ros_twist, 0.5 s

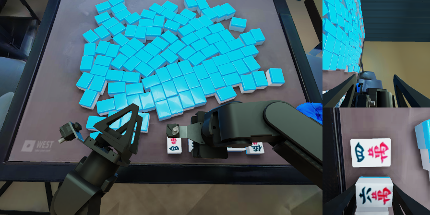R 507 24 24, 1 27 -96, 100 -2 1, 50. L 532 163 161, 86 -51 1, -1 0 100, 61. Camera 418 111 485, 37 0 -93, -1 -100 -1

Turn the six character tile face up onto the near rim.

right_twist: {linear: {x: 0.000, y: -0.001, z: 0.000}, angular: {x: 0.00, y: 0.00, z: 0.00}}
right_gripper: {position: 0.039}
left_twist: {linear: {x: 0.000, y: 0.000, z: -0.001}, angular: {x: 0.00, y: 0.00, z: 0.00}}
left_gripper: {position: 0.061}
